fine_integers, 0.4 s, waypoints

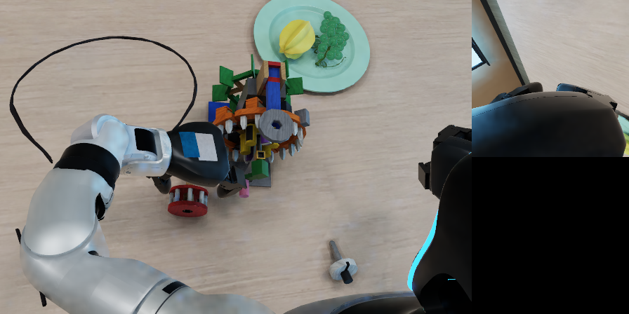R 259 -246 182, 47 -62 -63, 5 73 -68, 17, tips -33 73 132, -33 96 124, -59 42 53. L 240 134 91, -24 -1 -97, -9 -100 3, 67, tips 30 44 119, 31 121 123, 54 44 49. Camera 6 210 728, 41 -20 -89, -6 -98 19
25896,-24592,18240,-1787,24760,-9843,1726,-3289,7290,13175,-3325,9581,12440,-5918,4216,5322,23961,13429,9128,30937,-1400,-3766,6739,2959,4405,11927,3100,12057,12290,5441,4429,4870

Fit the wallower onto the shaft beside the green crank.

25900,-24610,18258,-1803,24764,-9828,2343,-3277,7359,13159,-3320,9567,12436,-5917,4216,5319,23607,14056,6468,31031,-1406,-4047,7369,2952,4446,11931,3100,12057,12290,5440,4429,4866
